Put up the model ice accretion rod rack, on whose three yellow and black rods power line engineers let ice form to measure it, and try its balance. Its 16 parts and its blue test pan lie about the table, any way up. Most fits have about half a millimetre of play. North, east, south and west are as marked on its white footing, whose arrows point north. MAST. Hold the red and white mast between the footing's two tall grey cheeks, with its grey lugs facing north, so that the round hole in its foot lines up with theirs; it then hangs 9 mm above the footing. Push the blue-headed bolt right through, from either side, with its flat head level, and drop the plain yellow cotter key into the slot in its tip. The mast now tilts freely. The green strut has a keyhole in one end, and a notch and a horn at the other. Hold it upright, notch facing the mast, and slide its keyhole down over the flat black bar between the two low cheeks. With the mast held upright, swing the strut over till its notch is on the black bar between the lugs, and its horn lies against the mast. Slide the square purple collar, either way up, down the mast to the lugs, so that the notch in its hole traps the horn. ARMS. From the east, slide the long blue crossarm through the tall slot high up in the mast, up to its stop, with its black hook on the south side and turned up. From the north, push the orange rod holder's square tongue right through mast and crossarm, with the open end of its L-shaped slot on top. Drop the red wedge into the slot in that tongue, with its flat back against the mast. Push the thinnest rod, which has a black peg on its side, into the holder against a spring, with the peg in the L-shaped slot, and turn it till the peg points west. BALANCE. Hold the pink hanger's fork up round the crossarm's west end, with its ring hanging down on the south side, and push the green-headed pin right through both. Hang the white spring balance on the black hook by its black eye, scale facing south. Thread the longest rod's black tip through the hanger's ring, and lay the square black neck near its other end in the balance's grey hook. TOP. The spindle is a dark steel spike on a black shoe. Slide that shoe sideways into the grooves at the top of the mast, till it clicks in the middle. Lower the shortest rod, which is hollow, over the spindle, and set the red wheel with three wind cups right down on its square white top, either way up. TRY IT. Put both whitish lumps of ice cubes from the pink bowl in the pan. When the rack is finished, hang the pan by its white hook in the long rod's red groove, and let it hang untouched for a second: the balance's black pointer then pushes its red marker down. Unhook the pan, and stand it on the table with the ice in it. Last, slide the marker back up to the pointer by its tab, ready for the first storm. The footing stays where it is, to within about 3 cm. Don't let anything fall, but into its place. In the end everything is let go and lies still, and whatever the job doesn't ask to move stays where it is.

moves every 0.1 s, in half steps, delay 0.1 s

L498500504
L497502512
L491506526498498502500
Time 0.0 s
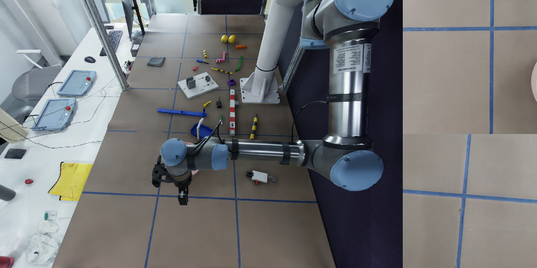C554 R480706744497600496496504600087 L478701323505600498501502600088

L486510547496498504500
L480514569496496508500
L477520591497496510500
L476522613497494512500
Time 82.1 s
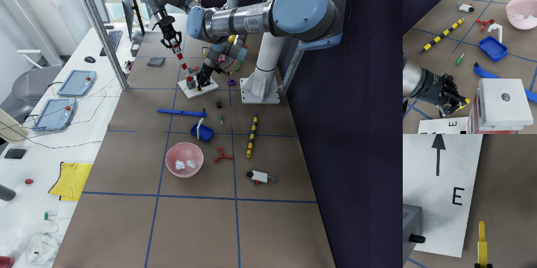C554 R487731510459588477559507420010 L458676530539578451413515454034

R484478537472508536490
R484478537472506536490
R484478539472506536490
R484478537474506535490
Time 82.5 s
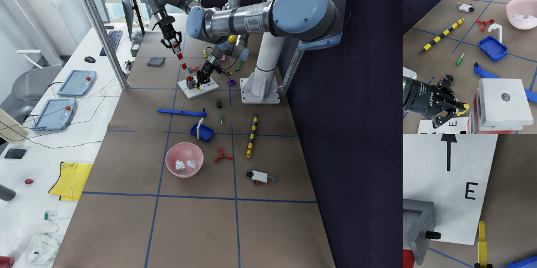C554 R485729515445578469556507417010 L458676530539578451413515454034

R484480537474506535490
R486480535476506533490
R486484535478506531490
R490486531479506527490
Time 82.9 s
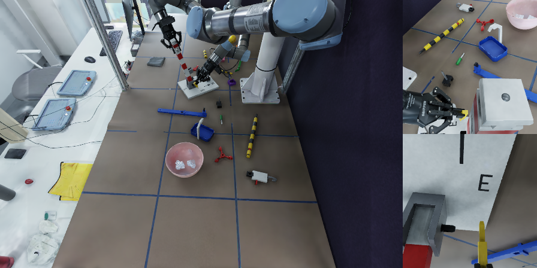C554 R483726519434565463553505415010 L458676530539578451413515454034

R489488529481504525490
R491488524483504523490
R491490522485504521490
R493490520485504519490
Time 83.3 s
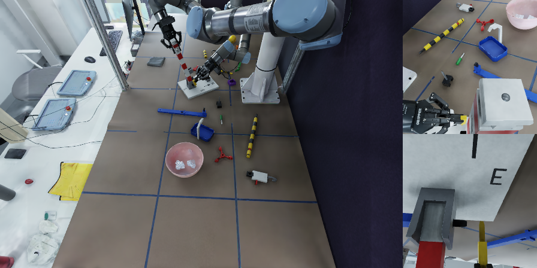C554 R481724523427554459551504414010 L458676530539578451413515454034

R493492520487504519490
R495492518487502517490
R495494516489502515490
R497494514491502513490
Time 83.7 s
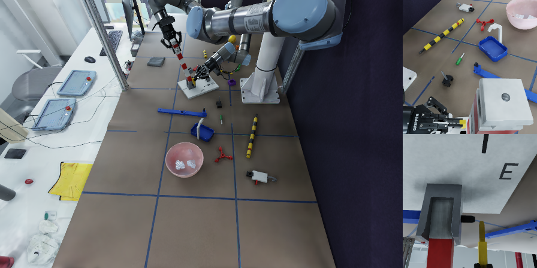C554 R480723526422546458549503413010 L458676530539578451413515454034

R497494512491502513490
R499496510493502510490
R499496510493502510490
R498496508494502508490
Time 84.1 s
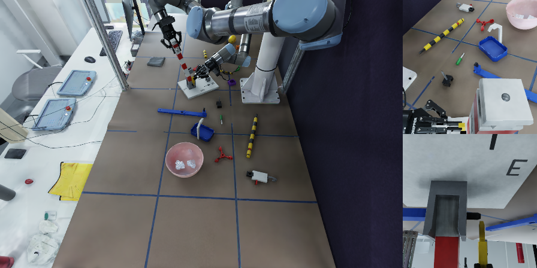C554 R479722527419540457548502412010 L458676530539578451413515454034

R498496508494502508490
R498496506494502506490
R500498506494500506490
R500498504494500506490
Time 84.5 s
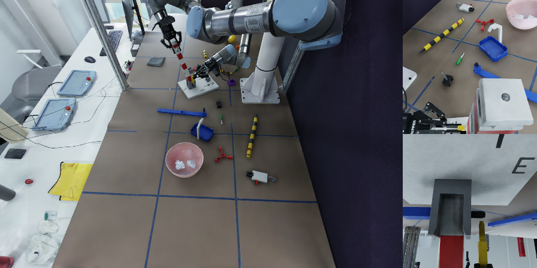C554 R478722529418536456547502412010 L458676530539578451413515454034

R500496504494500506490
R500498502496500504490
R500496500496500504490
R500496502496502504490
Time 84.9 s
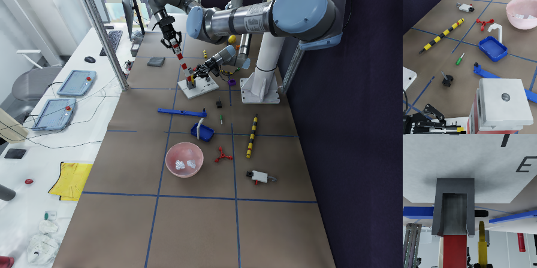C554 R478722530417533456547501412010 L458676530539578451413515454034

R500496502496502506490
R500496502496502506490
R500496502496500506490
R500496502496500504490
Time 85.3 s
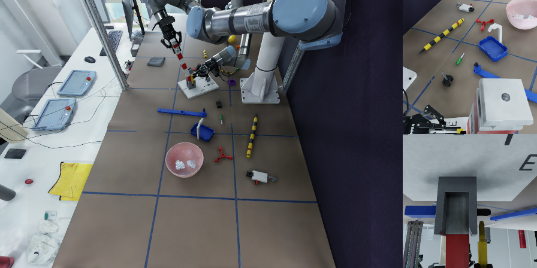C554 R478721530416531456547501411010 L458676530539578451413515454034

hold
hold
hold
R502500496
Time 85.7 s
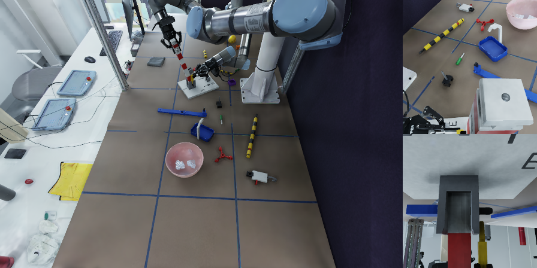C554 R477721531415529456547501412010 L458676530539578451413515454034

R502500496
R502500496
hold
hold
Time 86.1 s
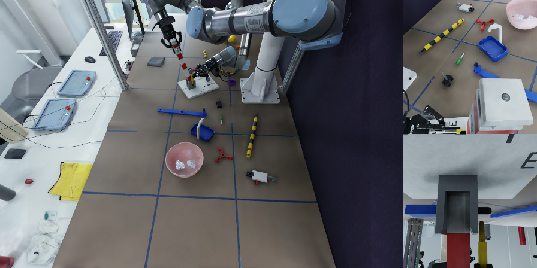C554 R478721531415529455547500412010 L458676530539578451413515454034

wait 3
R500502502
R500504502
R500506502
R500508502
R500508502
R500508502
R500508500
